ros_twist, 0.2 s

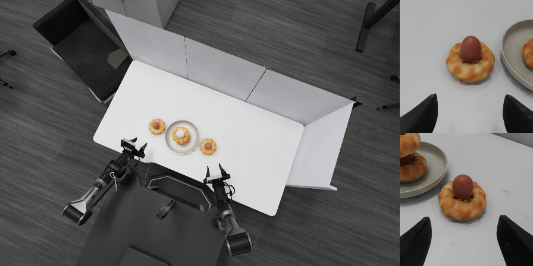R 228 -147 129, 74 51 -44, 59 -81 5, 58. L 193 284 128, 78 -8 -62, -8 -100 3, 58. Camera 143 -98 1387, 18 8 -98, 40 -92 0

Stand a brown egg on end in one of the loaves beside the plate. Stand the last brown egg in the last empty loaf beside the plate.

right_twist: {linear: {x: -0.001, y: -0.002, z: -0.003}, angular: {x: -0.01, y: 0.01, z: 0.00}}
right_gripper: {position: 0.059}
left_twist: {linear: {x: -0.002, y: -0.001, z: 0.000}, angular: {x: 0.00, y: 0.00, z: 0.00}}
left_gripper: {position: 0.059}
